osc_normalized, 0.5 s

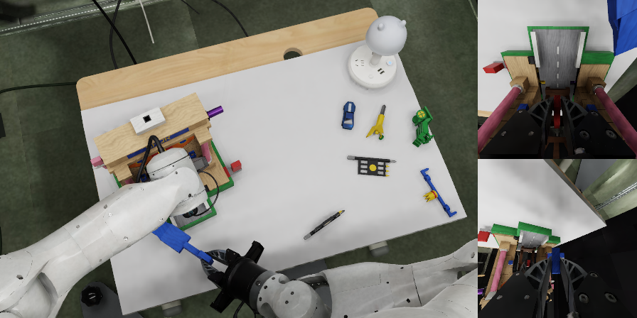R 250 -16 157, 60 54 -59, -65 76 4, 12. L 450 13 130, 36 7 -93, -19 98 0, 10. Camera 83 -37 1230, 31 -8 -95, -26 -96 0

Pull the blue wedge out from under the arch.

[0.088, 0.212, -0.283, 0.073, -0.111, 0.416, 1.00, 0.000, 0.000, 0.000, 0.000, 0.000, 0.000, 1.00]
